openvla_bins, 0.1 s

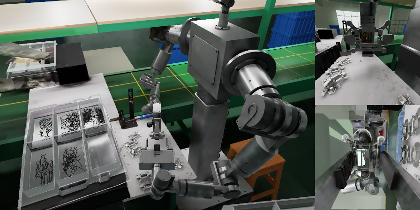R -2 154 1219, 0 57 -82, 0 82 57, 39. L -2 184 1197, 0 -57 83, 100 0 0, 94. Camera 985, 0 -83 -56

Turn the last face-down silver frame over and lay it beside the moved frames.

127 128 128 128 128 128 70 128 128 128 128 128 128 248
